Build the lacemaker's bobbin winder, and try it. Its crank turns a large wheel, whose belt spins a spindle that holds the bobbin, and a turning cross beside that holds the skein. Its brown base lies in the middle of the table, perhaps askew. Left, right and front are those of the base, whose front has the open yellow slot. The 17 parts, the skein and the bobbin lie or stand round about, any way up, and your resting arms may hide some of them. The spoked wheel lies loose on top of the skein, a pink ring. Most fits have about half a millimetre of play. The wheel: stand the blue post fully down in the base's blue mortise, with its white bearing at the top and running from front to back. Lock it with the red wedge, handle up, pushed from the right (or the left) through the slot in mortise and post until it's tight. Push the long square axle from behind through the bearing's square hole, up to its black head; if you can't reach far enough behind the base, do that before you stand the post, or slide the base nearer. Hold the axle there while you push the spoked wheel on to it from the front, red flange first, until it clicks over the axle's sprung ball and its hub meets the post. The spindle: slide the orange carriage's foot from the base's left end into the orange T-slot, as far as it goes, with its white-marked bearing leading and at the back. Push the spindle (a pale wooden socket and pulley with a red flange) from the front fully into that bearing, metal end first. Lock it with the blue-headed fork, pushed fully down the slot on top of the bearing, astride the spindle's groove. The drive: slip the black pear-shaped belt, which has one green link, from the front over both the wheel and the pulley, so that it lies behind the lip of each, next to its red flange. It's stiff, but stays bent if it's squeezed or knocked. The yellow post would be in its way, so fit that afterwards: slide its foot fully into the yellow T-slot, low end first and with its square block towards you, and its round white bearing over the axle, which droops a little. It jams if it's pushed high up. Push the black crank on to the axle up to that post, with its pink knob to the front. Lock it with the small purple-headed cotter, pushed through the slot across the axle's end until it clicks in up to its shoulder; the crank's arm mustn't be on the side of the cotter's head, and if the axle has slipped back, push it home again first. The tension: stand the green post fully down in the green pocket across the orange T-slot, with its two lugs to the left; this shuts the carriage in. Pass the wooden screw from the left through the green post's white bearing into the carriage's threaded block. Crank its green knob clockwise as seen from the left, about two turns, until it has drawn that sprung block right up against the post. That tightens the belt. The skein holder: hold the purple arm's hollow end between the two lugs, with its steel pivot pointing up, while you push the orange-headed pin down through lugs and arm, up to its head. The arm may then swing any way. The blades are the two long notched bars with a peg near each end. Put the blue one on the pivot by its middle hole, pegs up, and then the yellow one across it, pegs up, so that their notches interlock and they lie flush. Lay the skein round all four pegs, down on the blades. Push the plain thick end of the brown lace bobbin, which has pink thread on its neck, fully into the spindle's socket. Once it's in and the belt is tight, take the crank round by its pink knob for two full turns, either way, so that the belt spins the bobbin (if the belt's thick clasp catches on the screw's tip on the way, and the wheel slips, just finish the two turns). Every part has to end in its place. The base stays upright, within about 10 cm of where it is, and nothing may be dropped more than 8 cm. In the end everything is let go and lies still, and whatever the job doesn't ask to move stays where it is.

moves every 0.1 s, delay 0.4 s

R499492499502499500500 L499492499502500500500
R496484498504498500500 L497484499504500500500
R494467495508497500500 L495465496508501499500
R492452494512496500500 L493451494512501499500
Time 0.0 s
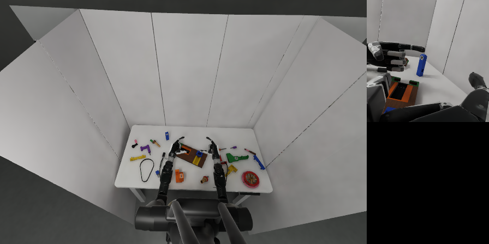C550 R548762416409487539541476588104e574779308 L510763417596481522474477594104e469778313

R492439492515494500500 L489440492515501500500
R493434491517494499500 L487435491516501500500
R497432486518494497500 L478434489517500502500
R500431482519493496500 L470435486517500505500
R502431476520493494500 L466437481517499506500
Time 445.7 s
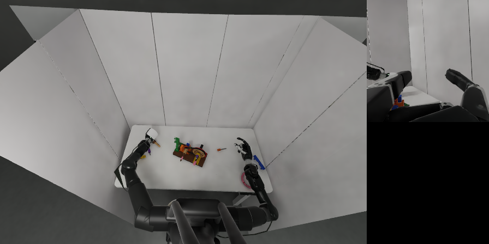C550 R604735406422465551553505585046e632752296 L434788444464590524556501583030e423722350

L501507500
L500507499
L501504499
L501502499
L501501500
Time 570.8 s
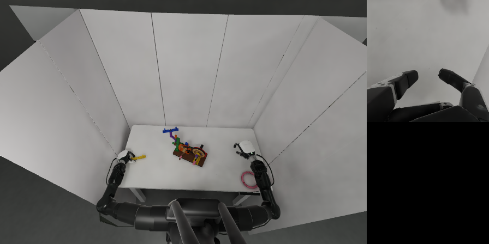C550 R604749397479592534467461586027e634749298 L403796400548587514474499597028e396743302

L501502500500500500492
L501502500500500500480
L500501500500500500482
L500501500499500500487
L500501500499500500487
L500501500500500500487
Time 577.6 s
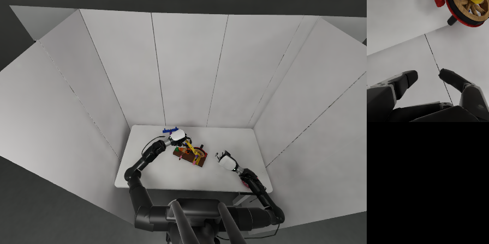C550 R570744384489543590405469503028e637747293 L516735399562578493572447545017e425739344

R465490487524481483500
R464488487524481484500
R462487487524481484500e493483537
R463488490521483486500e491482538
R465488493519484487500
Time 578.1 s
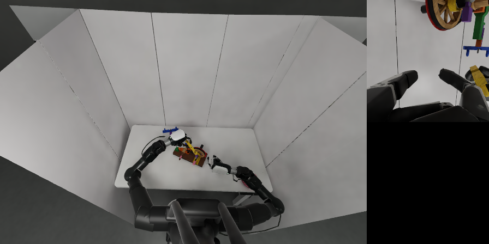C550 R554742378469513594406509468028e637742304 L516735399562578493572447545017e425739344

R471490503513489492500
R476492511507494496500
R484496512503497498500e490490522
R489497509e494488516
R495497505
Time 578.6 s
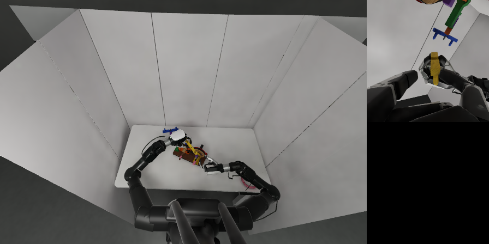C550 R538739374445493584424547454028e634736318 L516735399562578493572447545017e425739344

R498498503
R499499501
hold
hold
hold
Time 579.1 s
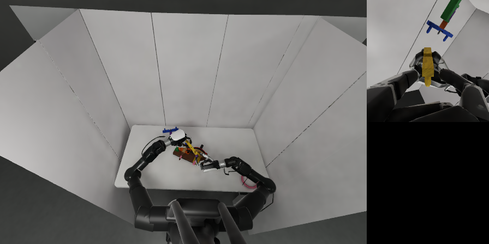C550 R532738378441492581428551453028e630733327 L516735399562578493572447545017e425739344

hold
R498499503
R496499505
R495499505
R495499505
R494500506
R495500505e498492506
R496500503e499491506
R497499504
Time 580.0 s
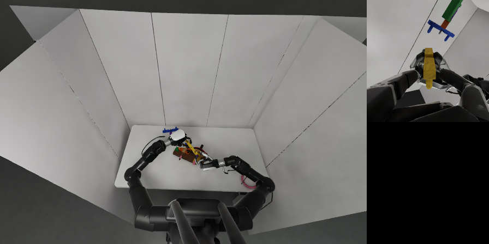C550 R531737380442491581428551453028e629732328 L516735399562578493572447545017e425739344

R498499503
hold
hold
hold
R499500500500501501495
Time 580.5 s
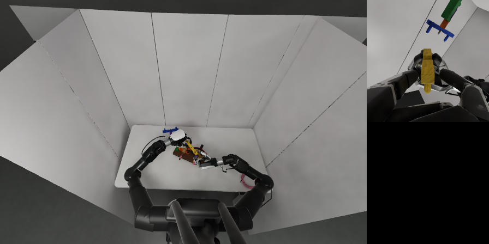C550 R529737382441491581428551453028e628731331 L517735399562578493572447545017e425739344

R498499501500501501495
R498499501500500500490
R498499501500500500492
R498500501500500500481
R499500501500500500483
R500500501500500500487e501496501
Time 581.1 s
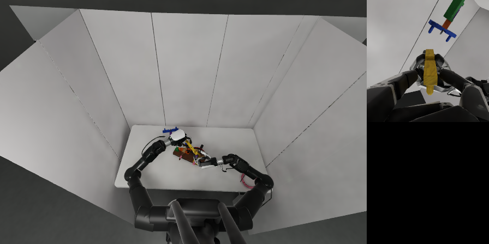C550 R529736383442491581427551454026e628731331 L517735399562578493572447545017e425739344

R500500501500501500487e501496501
R500500500500501500487
hold
hold
hold
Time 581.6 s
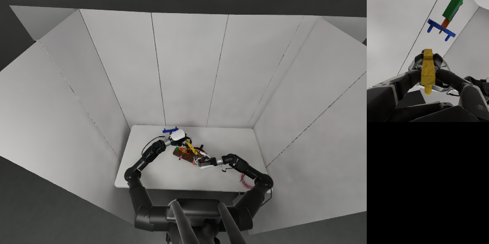C550 R528736383442491581427550453017e627730332 L516735400562578493571447545017e425739344

hold
hold
hold
L500500500500500500519
L500500500500500500519
L500500500500500500511
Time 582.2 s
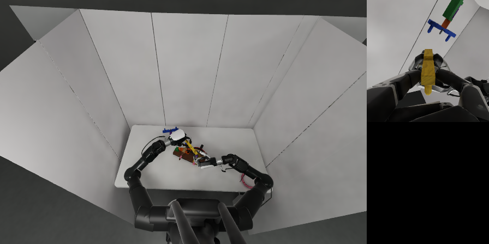C550 R528736383442491581427550454017e627730332 L516735400562578493571447545017e425739344

L501500500500500500505
hold
hold
hold
hold
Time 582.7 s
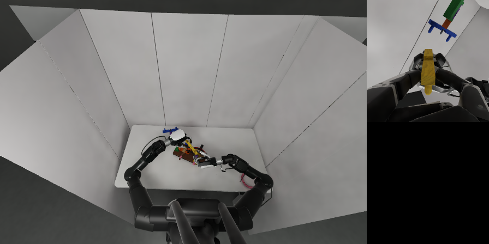C550 R528736383443491582427550454017e627730332 L516735400562578493571447545025e425739344

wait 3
L499496499
L497492497
L494485494
L492479493
L485474493501498500500
L479473492502497500500
L461479495503493498500
L446485498504489497500
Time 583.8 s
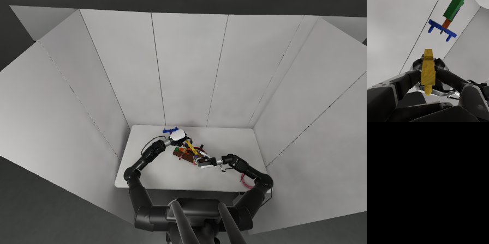C550 R528736383443491582427550454017e627730332 L516731397563578492572447545025e423738343

L430493501505484496500
L423498501505482495500
L419501500505481495500
L418502500504481495500
L418503500504481495500
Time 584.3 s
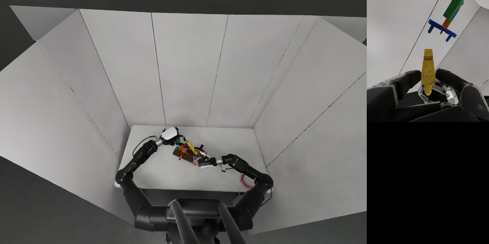C550 R528736383443491581427550454017e627730332 L501719395566575502565441548025e413734336

L418503499504482496500
L424504499503483496500
L429504500502484496500e490503462
L449505499501488497500e495504474
L465505499501492497500
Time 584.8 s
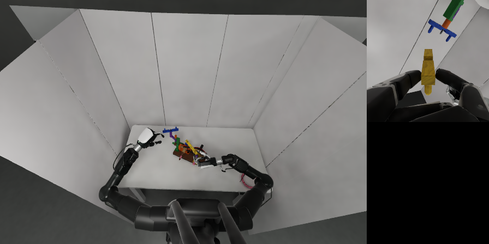C550 R528736383443491581427550454017e627730332 L466715397570565531542428556025e397736314

L483504499500496499500
L493503499
L496501500
L497501500
L497501500
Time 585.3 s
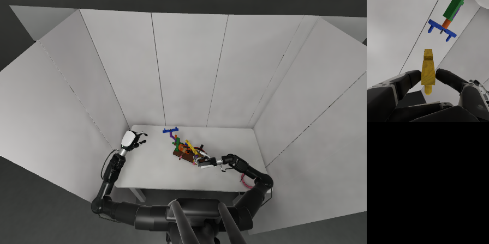C550 R528736383443491581427550454017e627730332 L442714398567558546526423559025e392736301

L497501500
L498500500
hold
hold
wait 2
R495496504499501501490
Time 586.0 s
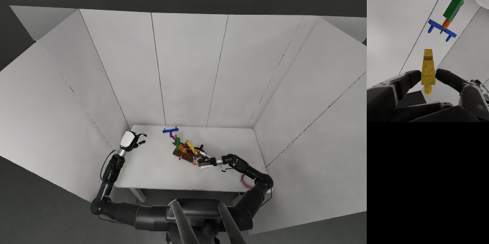C550 R528736383443491581427550454017e627730332 L441715398566559547526424559026e392736300

R490493508499502503490
R482490517497504505490
R475489522495506507490
R476489521496505506490
R474490520496505506490e477500519
R472491524496506507490e475499520
R470492525496506507490
R478494516497504505490
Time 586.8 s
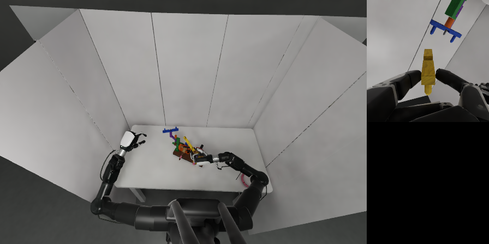C550 R522734389448492585421543456017e622732337 L440715398566559547526424559026e392736300

R477495516496505505490
R474497521495506507490
R469497525494507508490e467503515
R477497517496504506490e477497512
R477497517498504505490
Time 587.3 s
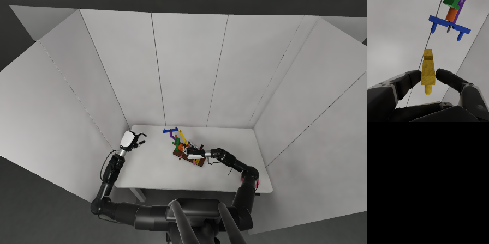C550 R511730399457493590414531461017e610733345 L440715398566559547526424559026e392736300

R474500521496506506490
R469501525494507508490
R476499515496504506490
R479500515497504506490
R479502517496505506490
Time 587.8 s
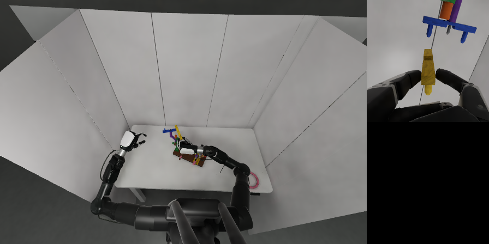C550 R500730410466496594407519467017e599735351 L440715398566559547526424559026e392736300

R481505520496506506490
R482504514497504505490
R489502508498502503490
R493503506499502502490
R494504506499502502490
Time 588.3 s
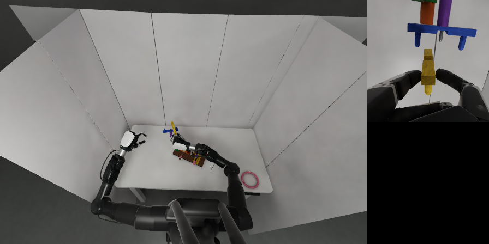C550 R490732419474500597404508474017e585738353 L440715398566559547526424559026e392736300

R494506505499502502490
R495506504
R495505504499501502490
R497505503
R497506501
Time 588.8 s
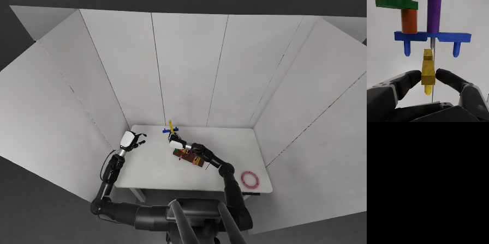C550 R485734423477502597403503477017e577740354 L440715398566559547526424559026e392736300

R499507501
R499506500
R500503500
hold
hold
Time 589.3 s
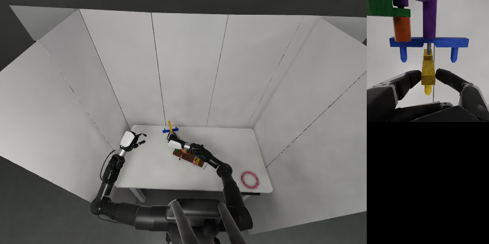C550 R483736424478503598402501478017e574741354 L440715398566559547526424559026e392736300

hold
R500502499
R500502499
R499503498
R499503498
R500504498
R501505500
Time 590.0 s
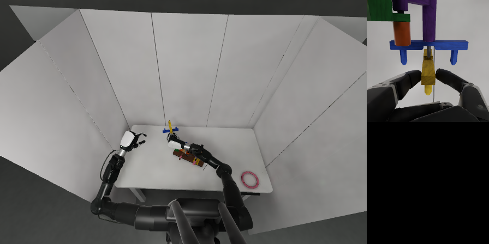C550 R483737424479503598402501479017e574742353 L440715398566559547526424559026e392736300

R500505501
R500505501
R500506500
R500506500
R500506500
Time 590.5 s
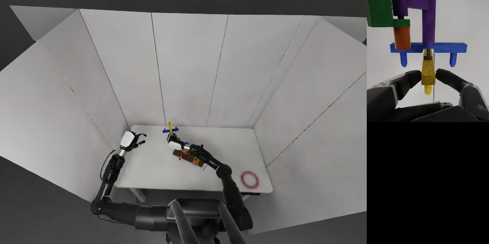C550 R483739424479502598402500479017e574743353 L440715398566559547526424559026e392736300

R500506500
R500504500
R500503500
R500502499
hold
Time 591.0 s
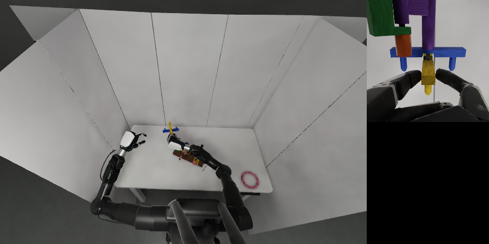C550 R483740424479502598402500479017e573744352 L440715398566559547526424559026e392736300

hold
hold
hold
hold
R500502500499500499490
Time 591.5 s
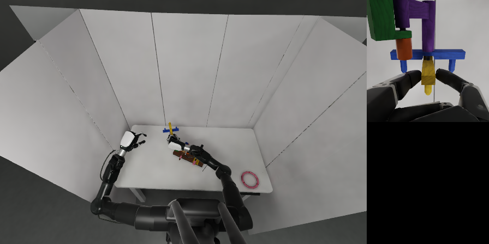C550 R484741424479502598402500479017e573744352 L440715398566559547526424559026e392736300

R499503500
R500505501
R500506501
R500508500
R500506499
R499506499
R499505500
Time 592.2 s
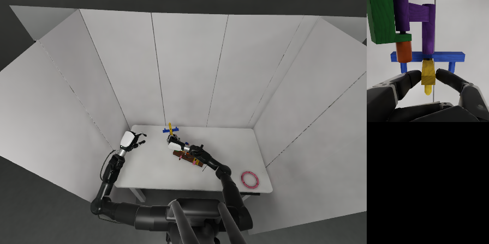C550 R483743424479503598402501479017e573744352 L440715398566559547526424559026e392736300

R499503500
R500502500
R500502500
R500502499
R500502499
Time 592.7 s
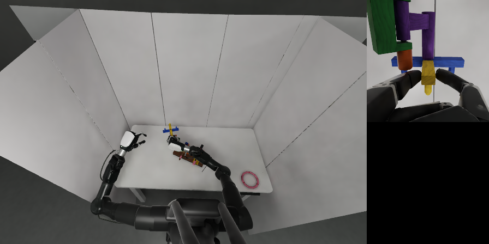C550 R483745424479503598402501479017e572745351 L440715398566559547526424559026e392736300

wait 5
R500501500500500500519
R500501500500500500519
R500501500500500500513
R500499501500500500505
R501498501
R501499501
hold
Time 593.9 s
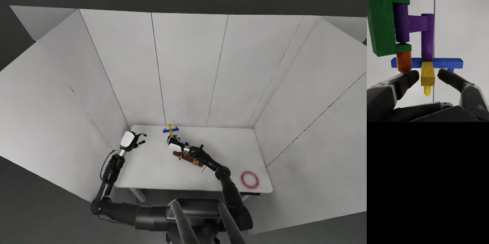C550 R483746424478503598402501478025e572745351 L440715398566559547526424559026e392736300

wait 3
R502496499
R505495497500501500500
R508489489
R511485483
R520487478498503504500
R528491475495505506500
R542503473490508510500
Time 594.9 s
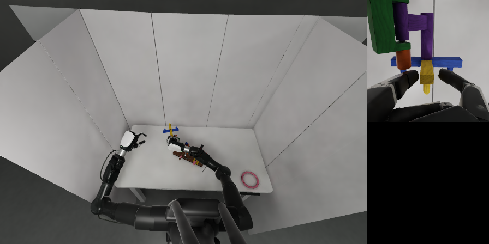C550 R483745423479504598402501479026e574746351 L440715398566559547526424559026e392736300

R552510473486511513500
R559518473484514514500
R561520472483514514500
R561520471482514515500
R562520471483515515500
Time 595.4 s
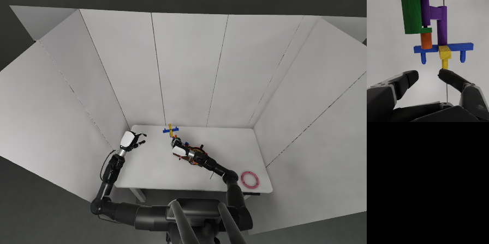C550 R495741412487511598401490488026e586752343 L440715398566559547526424559026e392736300

R562519472483515515500
R563519472483515515500e531514447
R563518472483515514500
R563519472483515514500
R563518472483515514500
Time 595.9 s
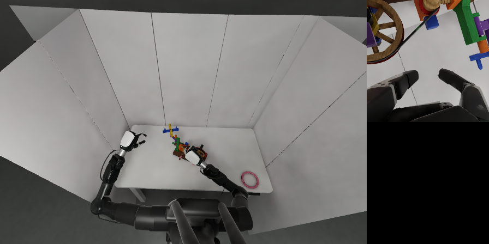C550 R523750398504537593407467517026e601765322 L440715398566559547526424559026e392736300

R563518472483516514500
R563518473483516514500
R563518472483515514500e516496443
R564517473484516513500e513494443
R565517472484516512500
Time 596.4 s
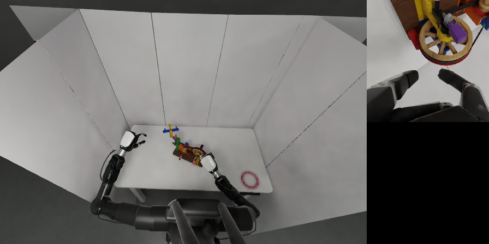C550 R551758385510564576425454549026e613768297 L440715398566559547526424559026e392736300

R565518472483516512500
R566516473483516511500e512483454
R566516474483516511500e506485456
R568517474484517511500
R568519473483517511500
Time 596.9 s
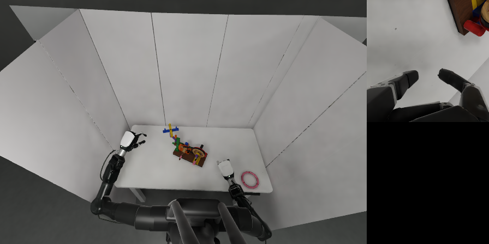C550 R578767371505585552453456576026e621764274 L440715398566559547526424559026e392736300

R569519473482517510500
R569517474483517510500e509478476
R568517473483516510500e507481481
R561519475484515510500
R556520477485513508500
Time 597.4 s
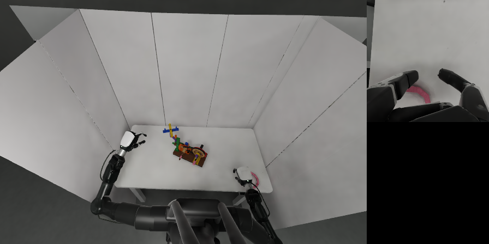C550 R605775358490596525482473595026e627755256 L440715398566559547526424559026e392736300

R537523484490509505500
R522525490494506502500
R508520495497502502500
R501514498
R501507500
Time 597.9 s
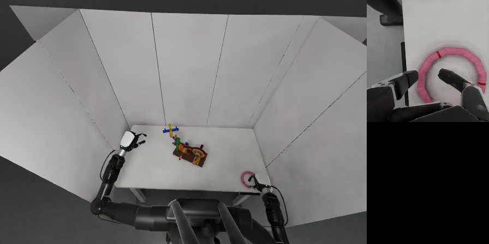C550 R631784346474596505507497600026e631746249 L440715398566559547526424559026e392736300

R500502501
hold
hold
R499503501
R499506502
